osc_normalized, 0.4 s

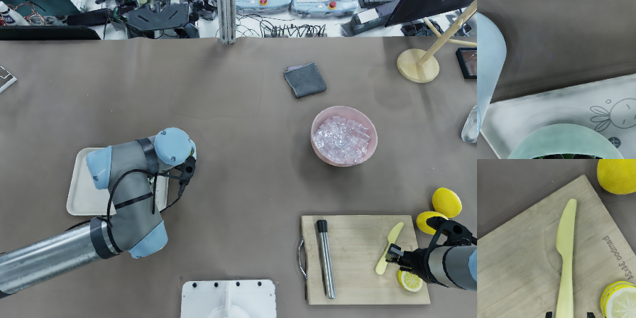R 164 -446 88, 1 0 -100, -54 -84 0, 34. L 441 245 57, 11 49 -87, -97 23 0, 56. Camera 198 -31 823, 34 -1 -94, -2 -100 0

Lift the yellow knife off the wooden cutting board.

[0.000, 0.000, 0.000, 0.000, 0.000, 0.000, 0.23, -0.011, -0.011, 0.175, -0.020, 0.002, 0.007, -0.62]
